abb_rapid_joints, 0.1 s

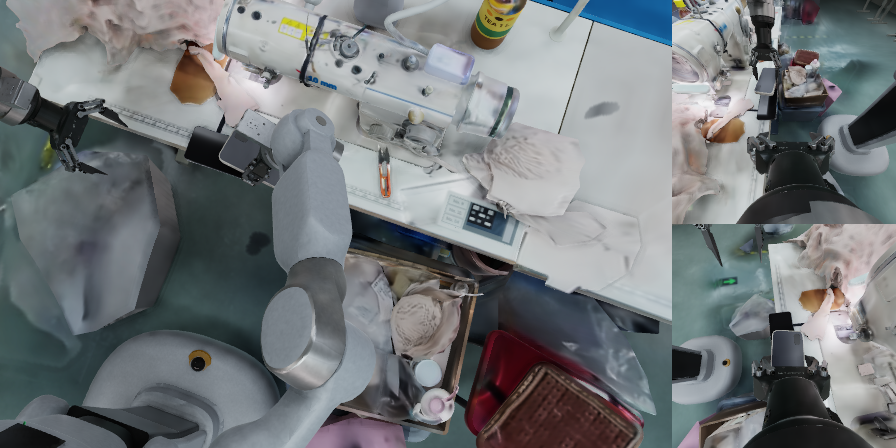R joints 31 75 -109 57 74 -12 -47, 614 -67 61, 4 41 -91, 99 -13 -1, 77. L joints -18 -36 74 -76 -44 9 62, 528 168 115, -1 -60 -80, -100 0 1, 96. Camera 381 -317 1211, 14 5 -99, 33 -94 0
T_ROB_R: MoveAbsJ [31.2,75.0,-109.0,56.9,74.3,-12.2,-47.0], vmax, fine, tool0;
T_ROB_R: g_MoveTo 77.4;
T_ROB_L: MoveAbsJ [-18.1,-36.5,73.9,-75.6,-44.0,9.2,62.2], vmax, fine, tool0;
T_ROB_L: g_MoveTo 96.2;

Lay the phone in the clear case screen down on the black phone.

T_ROB_R: MoveAbsJ [30.9,76.3,-109.0,55.5,73.1,-10.1,-48.5], vmax, fine, tool0;
T_ROB_R: g_MoveTo 36.7;
T_ROB_L: MoveAbsJ [-19.0,-34.0,74.0,-77.0,-43.5,8.8,63.3], vmax, fine, tool0;
T_ROB_L: g_MoveTo 96.8;
